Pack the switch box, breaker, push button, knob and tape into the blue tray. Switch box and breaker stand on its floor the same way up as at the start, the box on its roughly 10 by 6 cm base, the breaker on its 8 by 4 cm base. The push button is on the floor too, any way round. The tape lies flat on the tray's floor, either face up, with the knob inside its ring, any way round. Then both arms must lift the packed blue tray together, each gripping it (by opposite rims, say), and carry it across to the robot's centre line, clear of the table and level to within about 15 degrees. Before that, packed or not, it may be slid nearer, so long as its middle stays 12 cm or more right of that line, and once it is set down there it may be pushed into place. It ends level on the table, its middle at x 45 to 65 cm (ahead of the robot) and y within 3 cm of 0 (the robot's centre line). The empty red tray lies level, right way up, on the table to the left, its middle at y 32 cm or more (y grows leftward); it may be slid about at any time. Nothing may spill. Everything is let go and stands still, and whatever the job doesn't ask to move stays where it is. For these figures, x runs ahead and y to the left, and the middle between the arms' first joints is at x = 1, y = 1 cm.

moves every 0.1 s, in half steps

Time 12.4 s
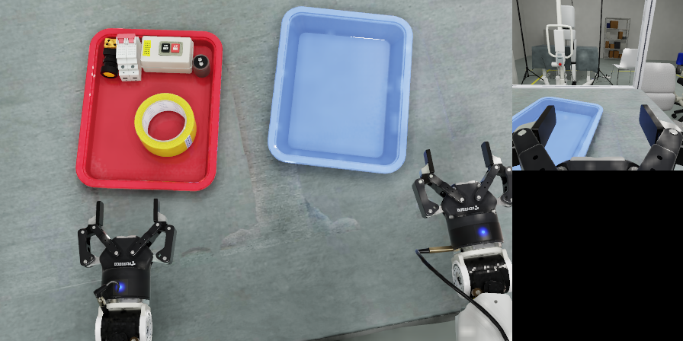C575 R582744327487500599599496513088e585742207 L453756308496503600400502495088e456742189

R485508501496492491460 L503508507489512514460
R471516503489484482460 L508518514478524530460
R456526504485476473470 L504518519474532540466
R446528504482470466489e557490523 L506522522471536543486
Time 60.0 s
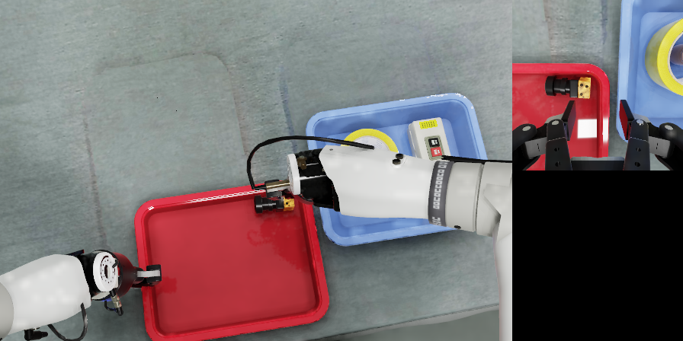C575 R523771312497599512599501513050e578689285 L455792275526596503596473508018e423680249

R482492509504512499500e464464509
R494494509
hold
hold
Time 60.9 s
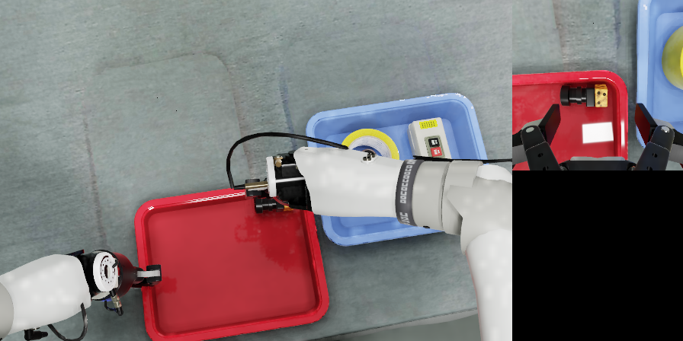C575 R516776312498599514599501510084e568689284 L455792275526596503596473508018e423680249

R462562487500500500508
R479558492
R491552492e467522483
R501544496e476516487
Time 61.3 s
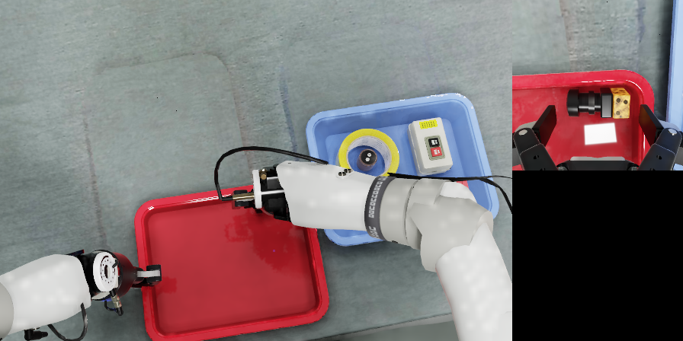C575 R512787311497599514600501510087e560696281 L455792275526596503596473508018e423680249

R500536500
R500522498
R501510496
R500502500
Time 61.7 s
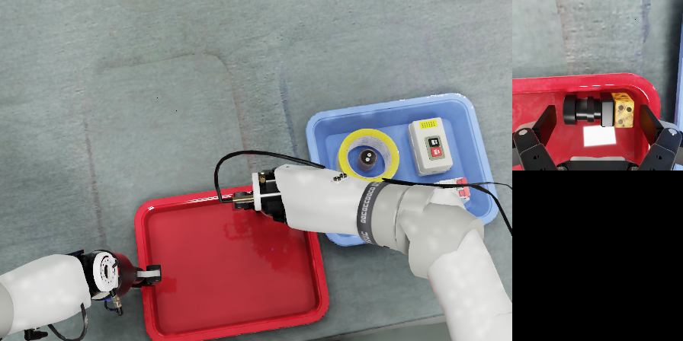C575 R512791311498599514600501510087e558698279 L455792275526596503596473508018e423680249

hold
hold
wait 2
R500500498500500500460
R500500498500500500460
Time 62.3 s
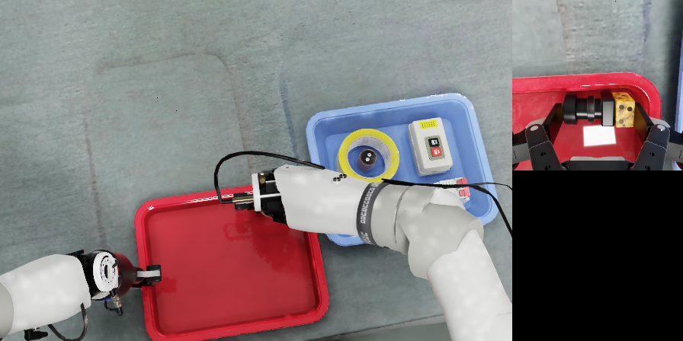C575 R512791311498599514600501510073e558698279 L455792275526596503596473508018e423680249

R500500500500500500460
R500500500500500500460
R500500500500500500460
R500500500500500500460
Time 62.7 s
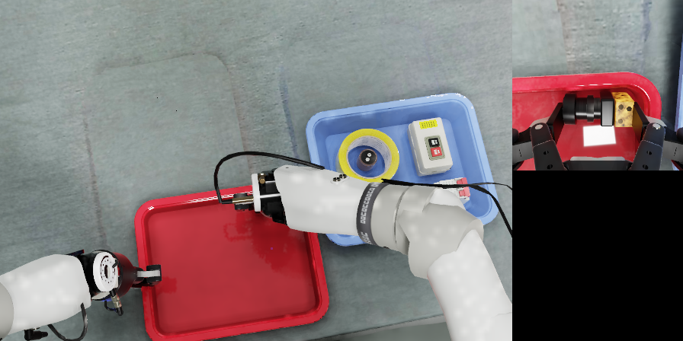C575 R512791311498599514599501510071e559697280 L455792275526596503596473508018e423680249

R502468500
R504434501
R527418509
R549424509502498500490
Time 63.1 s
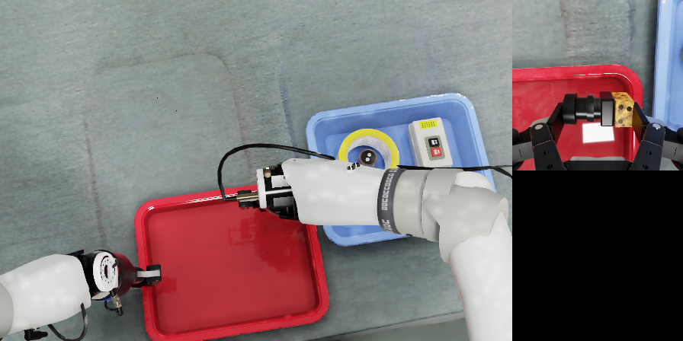C575 R515779310498599514599500511071e567690283 L455792275526596503596473508018e423680248

R590444509 L485500501
R615460508502498502490 L471500501500496500490
R631470505500498500490e613440505 L448500496500488500490
R631472505e605436496 L432500493500482500490
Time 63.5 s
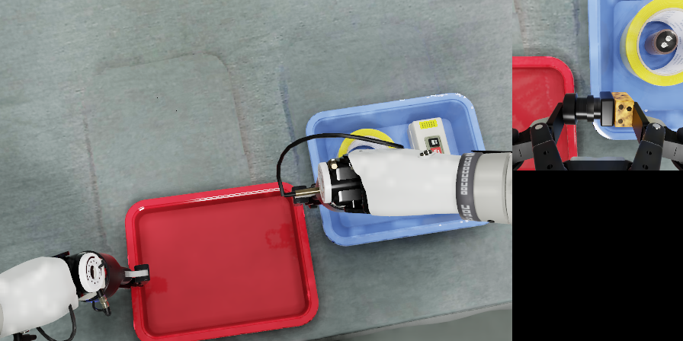C575 R538772310497599513599501513071e588680286 L449792275527596504595473513017e420680246

R620478509502496498490 L419500485500474502490
R611490505 L417500478500468502490
R575520502 L415502474500464500490
R544546502 L418502470500460500490
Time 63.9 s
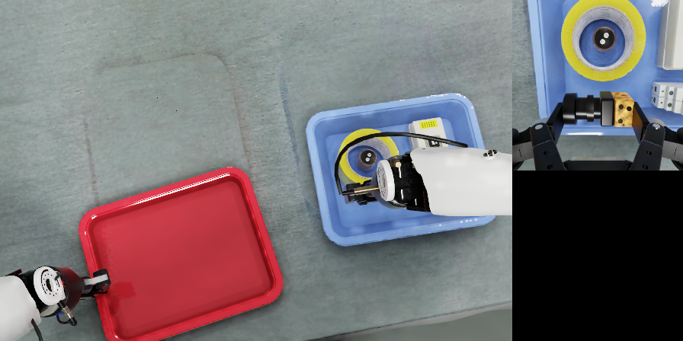C575 R556773311497599514599501515071e601676283 L433792270525596510590473534017e412679237

R521564498 L425502467500456500490
R511568498 L431500464500454502490e461502436
R499562496 L440500464500450502490e463504436
R499554496 L444500463500448498490
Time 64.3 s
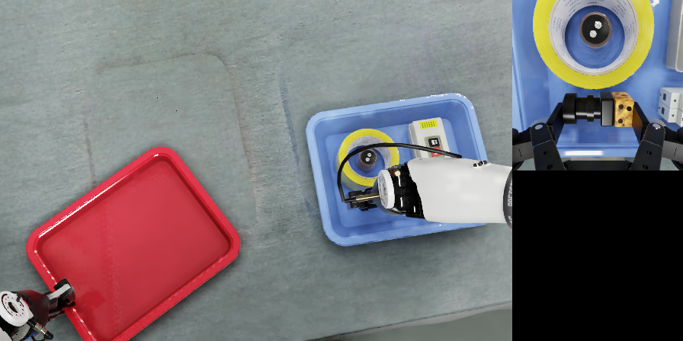C575 R559785311497599514599501515071e599684282 L419792264520596518573473563017e405679226

R498538498 L452500464500450498490
R500528498 L457502467500448500490
R498514500 L466502473500448500490
R498504498 L470500476498448500490
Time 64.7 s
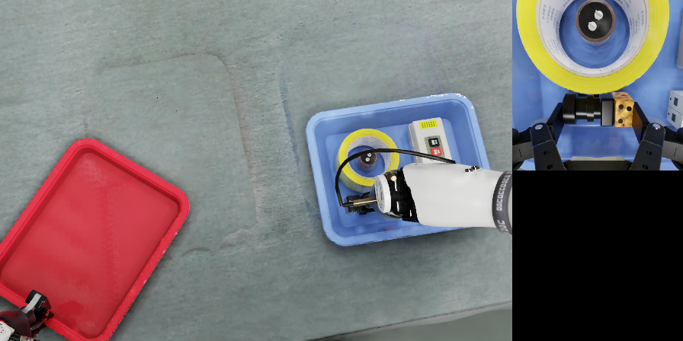C575 R559790310497599514599501515071e597688282 L412792258512596524544473586017e402679218

R498500502 L477500481498452500490
L482500488500456500490
L489500492500468500490
L495500495500478500490
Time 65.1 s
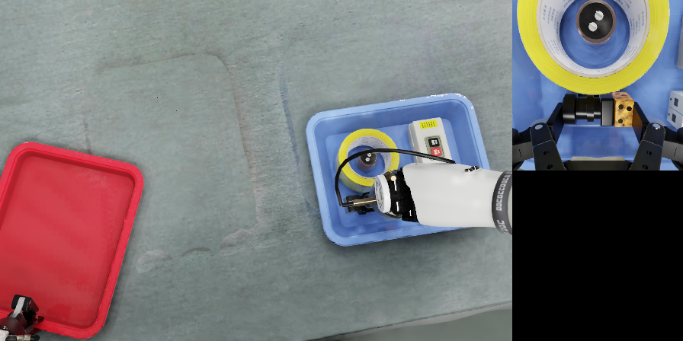C575 R559790311497599514599501515071e597688282 L409792256505596527519473594017e400680214

L498500498500488500490
hold
hold
hold
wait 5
